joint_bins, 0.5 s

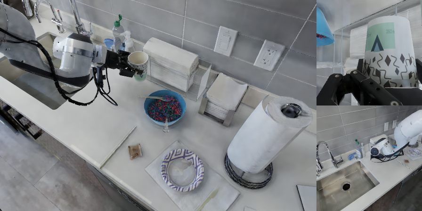R joints 22 48 -15 -87 -88 141 129, 813 21 124, 66 -60 -45, 68 74 0, 77. Camera 290 -451 724, 51 36 -78, 58 -81 0

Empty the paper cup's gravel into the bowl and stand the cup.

144 87 128 78 137 100 138 223
